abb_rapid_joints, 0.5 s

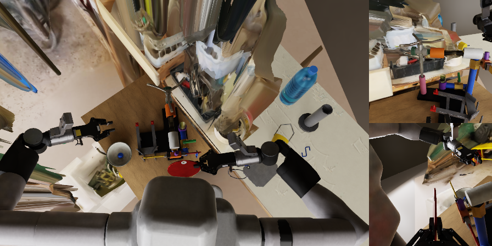R joints 1 69 -32 -119 61 8 57, 215 -41 191, -16 98 -15, 93 10 -36, 3. L joints -52 89 88 -90 -69 -28 -59, 360 287 140, 32 -88 -34, -94 -34 0, 23. Camera 46 10 1223, 30 -1 -95, 3 -100 1
T_ROB_R: MoveAbsJ [1.4,69.2,-32.0,-119.4,60.7,7.9,57.2], vmax, fine, tool0;
T_ROB_R: g_MoveTo 3.3;
T_ROB_L: MoveAbsJ [-51.9,88.6,88.4,-89.7,-68.7,-28.0,-58.6], vmax, fine, tool0;
T_ROB_L: g_MoveTo 23.5;

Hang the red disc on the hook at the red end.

T_ROB_R: MoveAbsJ [-2.4,66.8,-36.3,-103.9,58.0,7.3,59.0], vmax, fine, tool0;
T_ROB_R: g_MoveTo 0.0;
T_ROB_L: g_MoveTo 24.5;
